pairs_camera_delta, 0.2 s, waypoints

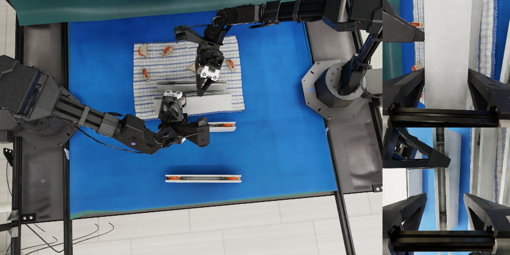R 24 -119 868, -33 80 50, -4 -54 84, 49. L -21 -68 887, 34 -53 78, 6 84 54, 51. Camera 959, -1 -21 -98

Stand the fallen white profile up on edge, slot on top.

R: position x=-3 y=+1 z=-8 rotation rx=-0.7 ry=-1.0 rz=+0.6 grip=+1 | L: position x=+1 y=+0 z=-4 rotation rx=+0.4 ry=+0.9 rz=-0.2 grip=-15
